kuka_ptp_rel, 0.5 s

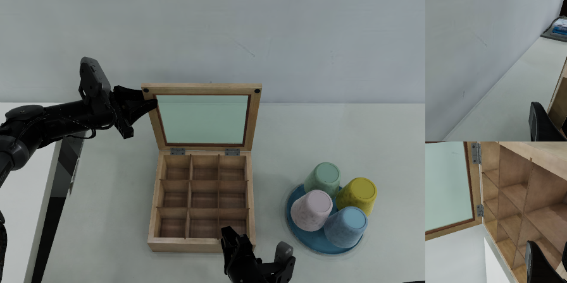R joints 88 101 -28 77 -60 77, 199 -22 96, 86 32 -39, -42 2 -91, 23. L joints 4 100 -69 91 -63 -68, 431 135 263, 48 -84 -25, -87 -49 0, 19. Camera 3 5 763, 55 0 -84, -1 -100 -1

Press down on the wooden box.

R: PTP_REL {A1 -0.22, A2 -0.12, A3 -0.17, A4 -0.04, A5 0.14, A6 -0.31}
R: GRIP(24.3)
L: PTP_REL {A1 -0.64, A2 8.55, A3 -10.49, A4 1.05, A5 -0.28, A6 -12.29}
L: GRIP(13.0)
